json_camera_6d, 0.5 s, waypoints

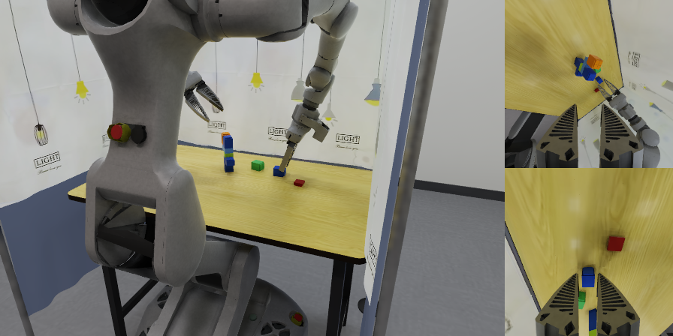R 120 -10 1319, -32 83 45, -34 35 -87, 44. L -139 -197 1258, 66 75 -1, 70 -62 35, 58. Camera 529, 0 -93 -38
{"right": {"position": [0.120, -0.010, 1.319], "rotation": [0.884, 0.435, -0.172, -0.340, 0.346, -0.875], "gripper": 0.044}, "left": {"position": [-0.139, -0.197, 1.258], "rotation": [-0.260, 0.240, 0.935, 0.700, -0.620, 0.354], "gripper": 0.058}}

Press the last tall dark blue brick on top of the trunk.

{"right": {"position": [0.114, 0.000, 1.324], "rotation": [0.882, 0.439, -0.170, -0.340, 0.343, -0.876], "gripper": 0.000}, "left": {"position": [-0.139, -0.197, 1.258], "rotation": [-0.261, 0.240, 0.935, 0.701, -0.619, 0.354], "gripper": 0.060}}
